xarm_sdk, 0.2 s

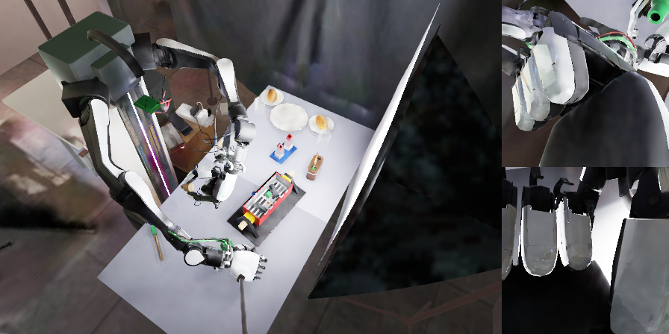R 611 -210 27, -1 87 -50, -100 -1 1, 20, tips 33 92 71, 35 45 76, 22 74 4, 40 70 -7, 51 71 -24. L 383 -215 309, -55 -81 21, 42 -49 -76, 24, tips 35 -94 82, 36 -42 83, 20 -70 21, 33 -71 6, 48 -69 -7. Camera 799 -554 1161, -28 49 -83, 87 50 0
right.set_servo_cartesian([611.2, -209.8, 27.2, 179.4, 60.0, -90.3])
right.set_gripper_position(172)
right.move_thumb(33.4, 92.0, 70.8)
right.move_index(35.1, 45.4, 75.8)
right.move_middle(22.3, 74.3, 4.5)
right.move_ring(39.7, 70.2, -7.0)
right.move_little(51.3, 71.3, -23.7)
left.set_servo_cartesian([382.7, -214.6, 308.9, -74.6, 37.6, 155.0])
left.set_gripper_position(208)
left.move_thumb(35.4, -93.8, 81.8)
left.move_index(35.9, -42.2, 83.2)
left.move_middle(19.6, -69.9, 20.8)
left.move_ring(32.8, -70.7, 6.2)
left.move_little(47.8, -69.3, -7.2)

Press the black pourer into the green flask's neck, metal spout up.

right.set_servo_cartesian([610.7, -211.0, 53.8, 179.4, 59.7, -90.4])
right.set_gripper_position(0)
left.set_servo_cartesian([382.6, -214.6, 308.8, -74.7, 37.6, 154.9])
left.set_gripper_position(0)
left.move_thumb(35.4, -93.9, 81.8)
left.move_index(35.9, -42.1, 83.3)
